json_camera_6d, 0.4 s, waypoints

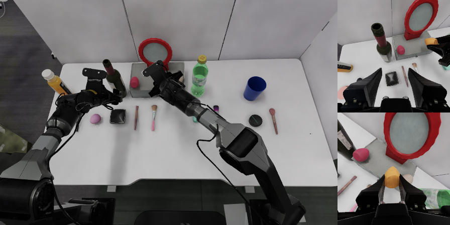R -23 -130 852, -16 -31 94, 83 -55 -4, 31. L -214 -75 784, 19 -23 96, 97 19 -15, 67. Camera 854, -5 -43 -90
{"right": {"position": [-0.023, -0.130, 0.852], "rotation": [-0.533, -0.774, -0.341, 0.831, -0.554, -0.043], "gripper": 0.031}, "left": {"position": [-0.214, -0.075, 0.784], "rotation": [0.147, -0.956, -0.255, 0.970, 0.189, -0.150], "gripper": 0.067}}

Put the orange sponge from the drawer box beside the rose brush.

{"right": {"position": [0.056, -0.080, 0.840], "rotation": [-0.481, -0.854, -0.199, 0.877, -0.469, -0.106], "gripper": 0.027}, "left": {"position": [-0.186, -0.084, 0.793], "rotation": [0.185, -0.948, -0.259, 0.957, 0.234, -0.172], "gripper": 0.067}}
